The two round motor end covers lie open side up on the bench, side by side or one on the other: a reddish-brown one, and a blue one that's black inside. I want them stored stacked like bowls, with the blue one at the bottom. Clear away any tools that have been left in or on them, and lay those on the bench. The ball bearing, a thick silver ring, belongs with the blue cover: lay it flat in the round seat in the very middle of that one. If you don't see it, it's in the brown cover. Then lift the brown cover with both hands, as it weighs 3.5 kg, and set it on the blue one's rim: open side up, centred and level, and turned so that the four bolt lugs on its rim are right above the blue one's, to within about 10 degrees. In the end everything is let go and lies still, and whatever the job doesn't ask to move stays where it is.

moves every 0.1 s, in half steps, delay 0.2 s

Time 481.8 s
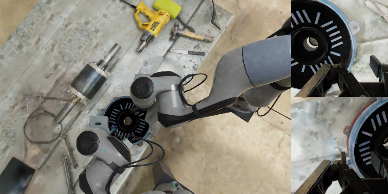C581 R503742279501600499430500428049e608621295 L462742239498600499430498429048e541620169

R492500506
R492500506 L504500502
R492500506 L504500502
R493502505 L504500502
R496502501 L504500502
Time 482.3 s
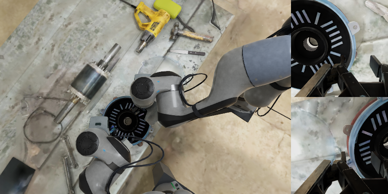C581 R503742280500600499431500428049e608621295 L462742239499600500429499429048e541620169

L504500502
hold
hold
hold
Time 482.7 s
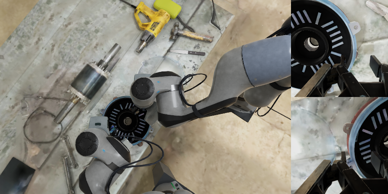C581 R503743280500600500431500428049e607621295 L462742240499600500430500429048e541620169

hold
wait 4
R500520500 L500520500
R498542501 L500542500
R500562500 L500562500
